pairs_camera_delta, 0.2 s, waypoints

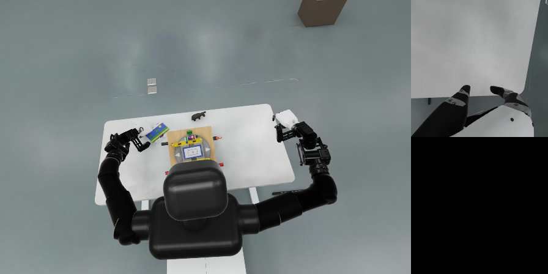R 375 -71 1155, -24 23 94, -23 -96 18, 30, tips -3 141 199, -2 174 212, -20 118 166, -41 123 160, -62 131 156. L -372 -17 1315, -19 29 94, 71 -62 33, 13, tips 14 123 200, 15 158 215, 27 115 170, 49 119 164, 70 124 158. Camera 1151, -1 -49 -87

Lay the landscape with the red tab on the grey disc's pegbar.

R: position x=+0 y=+0 z=+0 rotation rx=+0.0 ry=+0.0 rz=+0.1 grip=-1 thumb thumb_x=+0 thumb_y=+1 thumb_z=+0 index index_x=+0 index_y=+0 index_z=+0 middle middle_x=+0 middle_y=+0 middle_z=+0 | L: position x=+1 y=+3 z=+6 rotation rx=-0.1 ry=+0.1 rz=+0.0 grip=-2 thumb thumb_x=+0 thumb_y=+0 thumb_z=+0 index index_x=+0 index_y=+0 index_z=+0 ring ring_x=+0 ring_y=+0 ring_z=+0
